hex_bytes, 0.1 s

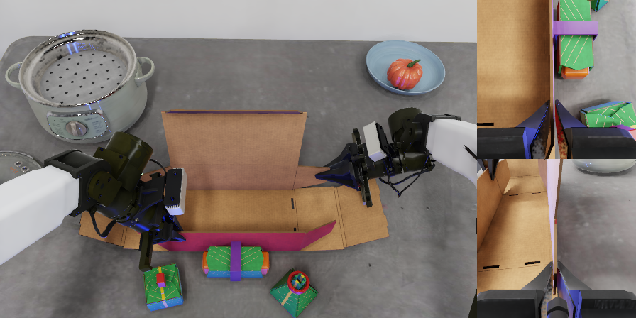R 168 627 403, -90 43 3, 7 7 100, 3. L -93 620 271, 49 87 0, 0 -1 -100, 2. Camera 689, 1 82 57, 100 -1 0

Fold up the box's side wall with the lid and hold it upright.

7FD8058007FC803817FFF800800800800800800FFF
